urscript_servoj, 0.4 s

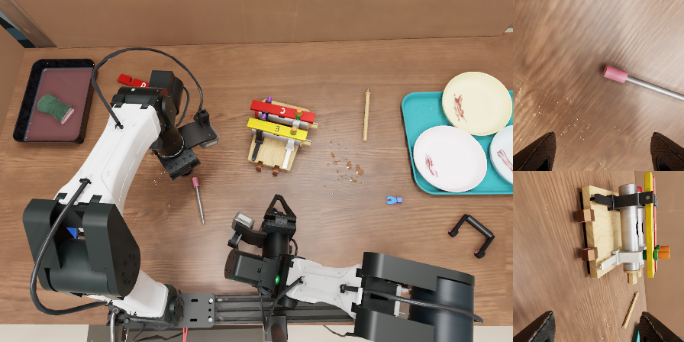R joints 76 106 40 -1 66 -15, 225 7 70, 92 -7 -38, 36 -20 91, 52. L joints -5 103 80 -69 -1 51, 319 225 118, -4 2 -100, -83 -55 2, 59. Camera 63 38 795, 33 2 -95, -2 -100 -3
servoj([1.3219, 1.8477, 0.7022, -0.0242, 1.1440, -0.2556]) # right
rq_move(113) # right
servoj([-0.0846, 1.8005, 1.3910, -1.1972, -0.0260, 0.8908]) # left
rq_move(95) # left

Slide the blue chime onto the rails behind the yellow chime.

rq_move(114) # right
servoj([0.1279, 1.6756, 1.2967, -1.1832, -0.0126, 0.8430]) # left
rq_move(92) # left
